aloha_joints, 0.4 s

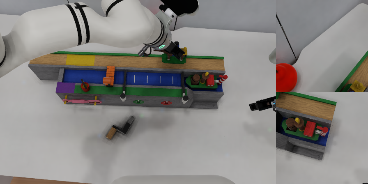R joints 65 43 -165 -105 91 44 35, 342 -275 171, 20 7 -98, 33 -94 0, 39. L joints -85 -90 149 60 97 44 -197, 486 -39 192, 37 -35 -86, -69 -72 -1, 17. Camera 112 40 771, 38 2 -93, 6 -100 0
[-1.482, -1.569, 2.608, 1.044, 1.685, 0.775, -3.440, 0.27, 1.134, 0.755, -2.883, -1.830, 1.589, 0.760, 0.604, 0.62]

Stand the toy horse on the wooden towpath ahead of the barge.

[-1.480, -1.613, 2.619, 0.992, 1.693, 0.755, -3.437, 0.03, 1.134, 0.755, -2.883, -1.830, 1.589, 0.760, 0.604, 0.64]
